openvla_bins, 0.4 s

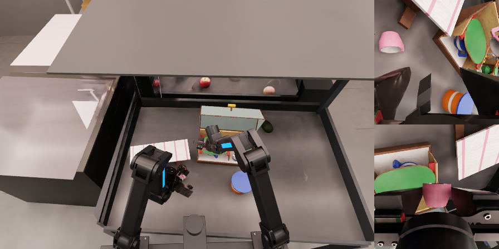R 96 117 1152, -23 13 96, -95 -26 -19, 50. L -28 248 1094, 38 -13 92, 56 -76 -34, 72. Camera 1219, -2 -57 -82

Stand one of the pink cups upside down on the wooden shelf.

137 124 149 179 125 101 111 124 153 162 118 88 148 220
